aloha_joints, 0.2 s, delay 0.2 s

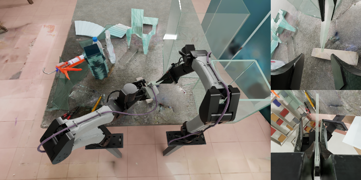R joints 1 86 73 -69 -47 45, 252 -83 221, 8 73 -68, -62 -49 -61, 5. L joints -50 58 26 17 -5 37, 253 -10 185, 70 -67 -26, -66 -45 -61, 53. Camera -169 43 868, 50 0 -87, -4 -100 -2
[-0.864, 1.011, 0.457, 0.295, -0.095, 0.652, 0.61, 0.019, 1.505, 1.273, -1.197, -0.818, 0.788, 0.06]

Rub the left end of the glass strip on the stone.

[-0.893, 1.051, 0.444, 0.416, -0.116, 0.690, 0.62, 0.005, 1.478, 1.305, -1.167, -0.802, 0.850, 0.00]
